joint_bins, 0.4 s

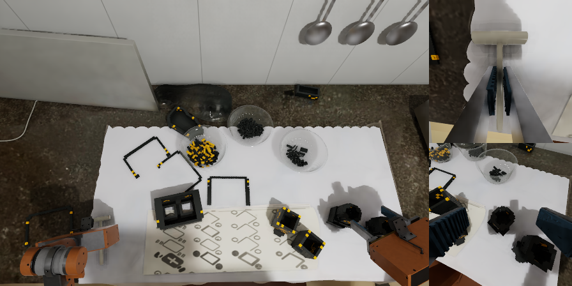R joints 106 -86 -82 -123 22 100 -20, 433 -263 153, 62 25 -74, 38 -93 1, 85. L joints -96 -86 90 -119 -1 114 -11, 405 475 34, 19 5 -98, 19 -98 -1, 8. Camera 376 146 798, 38 -1 -92, 0 -100 1

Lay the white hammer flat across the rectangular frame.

128 128 128 128 128 128 128 249 120 128 131 121 128 143 126 0
